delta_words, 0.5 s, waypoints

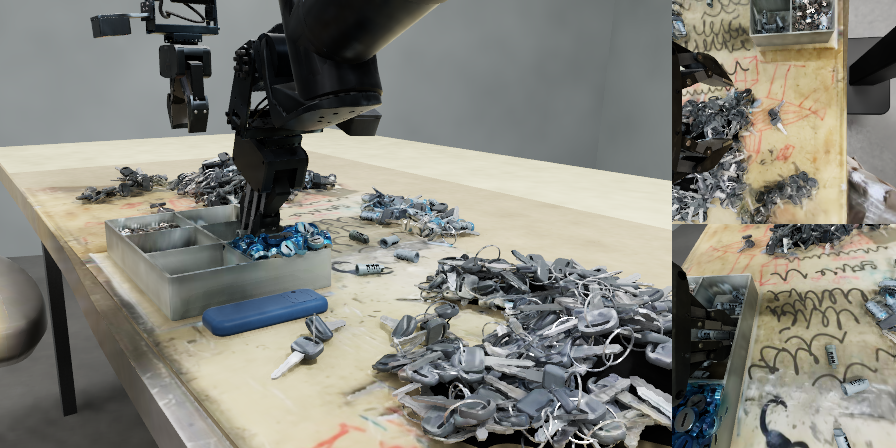R -96 188 713, -22 91 34, 50 41 -76, 12. L -229 90 951, 1 100 -1, -55 1 84, 68. Camera 226, 0 25 97, 100 -1 0

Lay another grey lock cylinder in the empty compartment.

R down 16 away 1 tipaway 0 open 13 L right 0 open 1
